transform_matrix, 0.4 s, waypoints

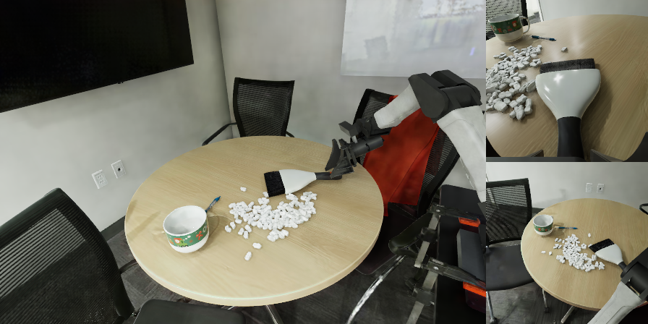R 428 -235 35, 73 58 -37, 58 -81 -10, 55. Camera 214 567 548, 53 -69 -49, -82 -56 -10
matrix: 0.357 0.582 0.730 0.428 0.139 -0.806 0.575 -0.235 0.924 -0.104 -0.368 0.035; gripper: 0.055

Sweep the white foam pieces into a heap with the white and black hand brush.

matrix: 0.364 0.583 0.726 0.431 0.131 -0.804 0.580 -0.237 0.922 -0.116 -0.369 0.022; gripper: 0.056
